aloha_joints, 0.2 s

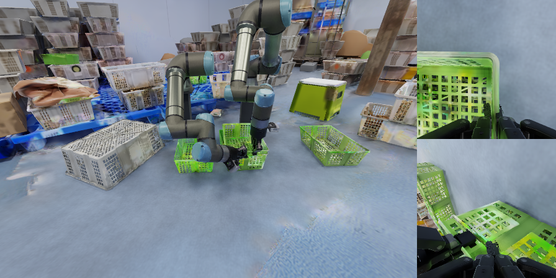R joints 98 -7 40 -75 -43 153, 631 170 121, -60 65 -47, -7 -62 -78, 0. L joints 76 -39 95 -138 -93 72, 614 218 131, -15 -1 -99, 98 8 -15, 6. Camera 1374 49 626, -87 -7 -48, -7 100 -3
[1.318, -0.678, 1.662, -2.409, -1.630, 1.260, 0.07, 1.709, -0.130, 0.692, -1.306, -0.756, 2.664, 0.00]

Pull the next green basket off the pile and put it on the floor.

[1.319, -0.687, 1.662, -2.402, -1.631, 1.261, 0.00, 1.710, -0.129, 0.692, -1.307, -0.757, 2.664, 0.00]
